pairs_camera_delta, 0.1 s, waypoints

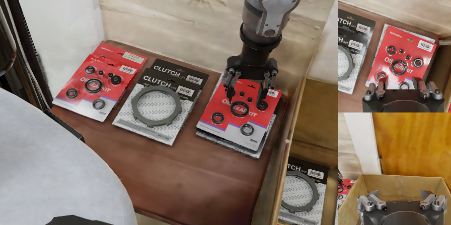R 421 70 460, 21 -29 93, 97 21 -15, 90. L 153 -23 833, -1 61 79, 100 5 -3, 53. Camera 731, 0 -60 -80

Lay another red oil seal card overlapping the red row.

L: position x=+0 y=+2 z=+31 rotation rx=+0.2 ry=-0.4 rz=-0.7 grip=+1
